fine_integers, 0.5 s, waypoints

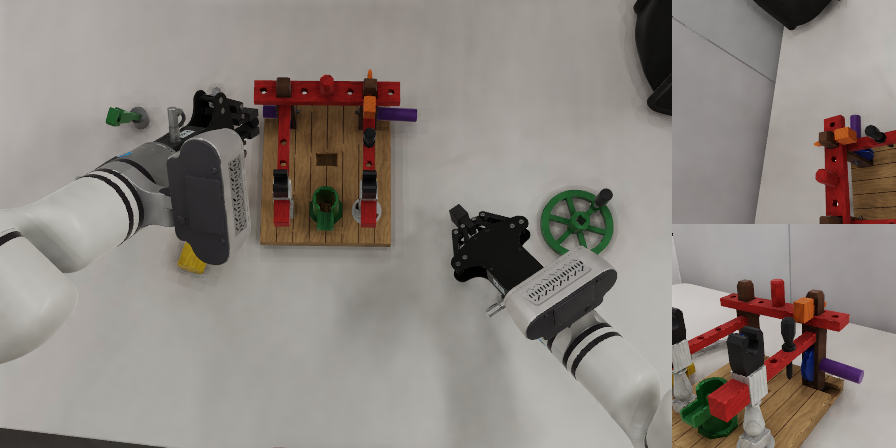R 402 -92 52, 69 57 -44, 64 -77 0, 0. L 427 129 197, 64 -35 -68, -75 -10 -65, 11. Camera 105 10 1018, 27 3 -96, 10 -99 0
40192,-9241,5213,-22557,-8132,-14090,0,42741,12877,19665,-18681,19325,-11147,1112

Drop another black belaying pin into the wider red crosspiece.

40181,-9230,5209,-22553,-8106,-14088,0,47479,13124,20952,-24017,14332,-16122,0
